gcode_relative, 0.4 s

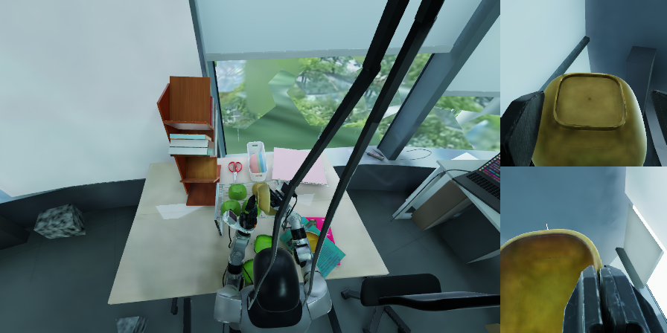R 338 -6 393, 7 53 84, 89 35 -29, 3. L 283 40 395, 42 -32 85, -90 -3 44, 68. Camera -115 66 1021, 67 -3 -74, -6 -100 -1

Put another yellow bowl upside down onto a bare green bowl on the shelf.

T1 G91 G1 X0.0 Y0.0 Z0.0 A0.0 B0.0 C0.0 S0.0
T2 G91 G1 X9.4 Y-8.8 Z18.6 A2.7 B-2.5 C-0.6 S64.5
